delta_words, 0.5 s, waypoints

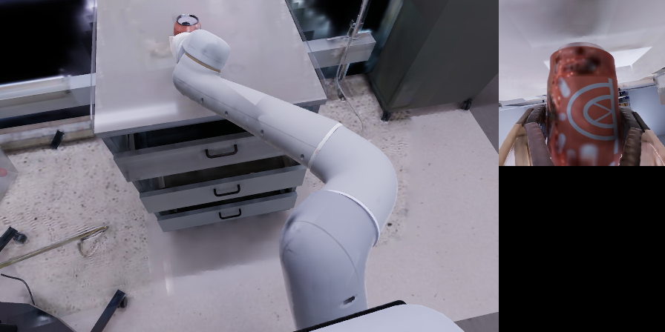R -155 578 690, -25 50 83, -97 -15 -20, 65. Camera 672, 0 87 49, 100 0 0

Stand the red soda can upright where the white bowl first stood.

R left 30 down 9 away 43 tipaway 11 ccw 4 tipright 6 close 40
